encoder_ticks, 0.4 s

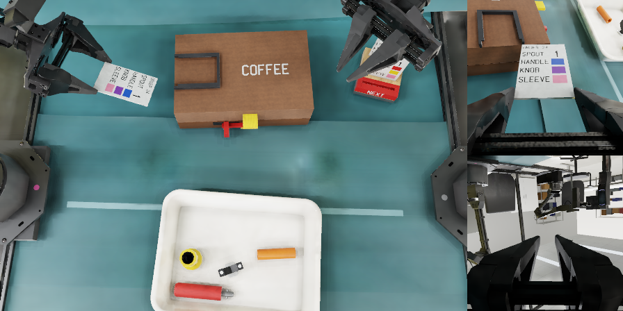R joints -59 -1 27 66 92 65, 145 -165 253, -65 68 -35, -74 -67 7, 16. L joints 82 -2 50 -67 76 125, 196 252 139, -26 -87 -43, -96 20 18, 63. Camera -159 -11 792, 30 3 -95, 2 -100 -2
1371,2035,2352,2800,3092,2792,16,2982,2023,2617,1280,2918,3473,63

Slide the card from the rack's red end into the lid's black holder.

1371,2035,2352,2800,3092,2792,16,2964,2112,2647,1116,2836,3701,22
